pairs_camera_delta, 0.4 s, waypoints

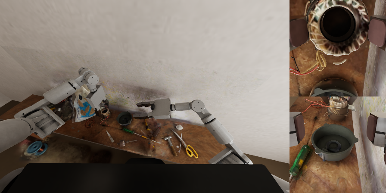R -69 119 790, -91 13 40, 19 -71 67, 101. L -396 147 924, -3 68 73, 24 -70 67, 69. Base. Camera 849, 0 -69 -73

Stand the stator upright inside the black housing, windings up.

R: position x=+0 y=+0 z=+0 grip=-1 | L: position x=+1 y=-22 z=-26 rotation rx=-0.4 ry=+0.1 rz=+0.3 grip=-13 | base forward=+0 left=+0 turn_left=+0.0
